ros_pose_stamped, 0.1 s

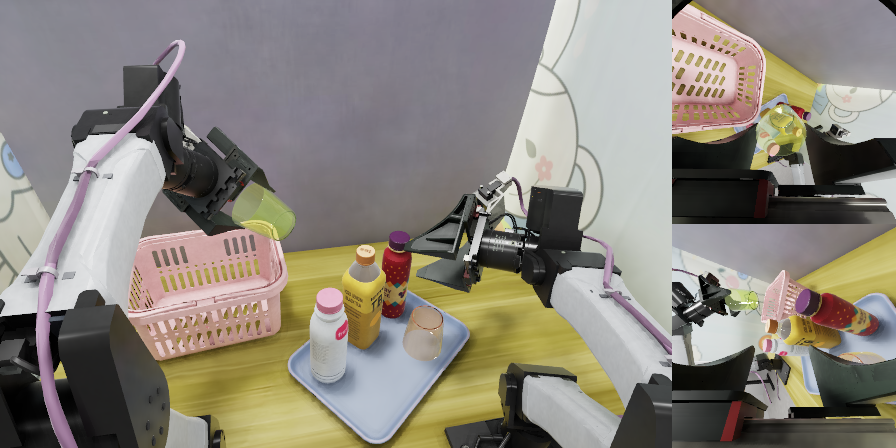R 210 -121 211, 62 76 -19, 23 -41 -88, 87. L 290 131 290, 63 -42 -66, 25 -69 68, 70. Camera -237 92 635, 79 -14 -60, -18 -98 0
right_pose: {position: {x: 0.2101, y: -0.1209, z: 0.2113}, orientation: {x: -0.765, y: 0.089, z: -0.346, w: 0.537}}
right_gripper: {position: 0.0868}
left_pose: {position: {x: 0.2897, y: 0.1308, z: 0.2899}, orientation: {x: 0.879, y: 0.237, z: 0.273, w: 0.312}}
left_gripper: {position: 0.0703}

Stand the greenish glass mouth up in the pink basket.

right_pose: {position: {x: 0.2023, y: -0.1318, z: 0.1807}, orientation: {x: -0.790, y: -0.068, z: -0.424, w: 0.438}}
right_gripper: {position: 0.0870}
left_pose: {position: {x: 0.3140, y: 0.1821, z: 0.2763}, orientation: {x: 0.934, y: 0.136, z: 0.283, w: 0.172}}
left_gripper: {position: 0.0300}
